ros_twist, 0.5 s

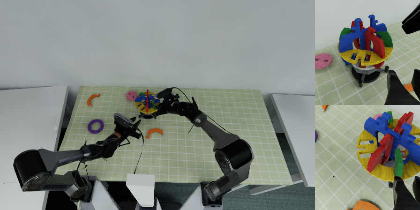R 375 -42 179, 50 51 -70, 65 -76 -9, 15. L 287 67 175, 80 -49 -34, -52 -85 -1, 22. Camera -128 -32 944, 55 0 -83, 3 -100 2

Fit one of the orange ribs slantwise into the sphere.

right_twist: {linear: {x: -0.035, y: -0.016, z: -0.050}, angular: {x: 0.46, y: 0.76, z: -0.81}}
right_gripper: {position: 0.015}
left_twist: {linear: {x: 0.000, y: 0.000, z: 0.000}, angular: {x: 0.00, y: 0.00, z: 0.00}}
left_gripper: {position: 0.023}
